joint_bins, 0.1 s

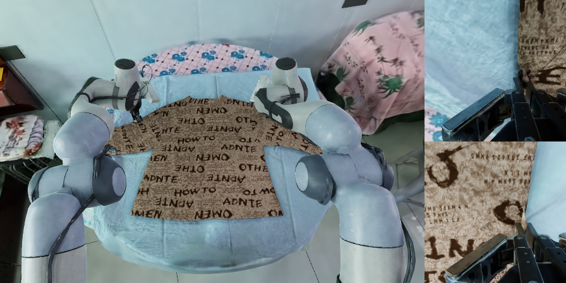R joints -1 63 5 -58 -15 128 125, 812 -305 26, 14 -11 -98, 89 -43 18, 9. L joints 5 66 -9 -52 19 119 -127, 795 340 20, 3 14 -99, -87 -48 -10, 9. Camera 80 11 970, 52 -2 -85, -3 -100 0

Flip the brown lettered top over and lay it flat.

128 128 128 128 128 128 127 9 128 128 128 129 128 128 128 9
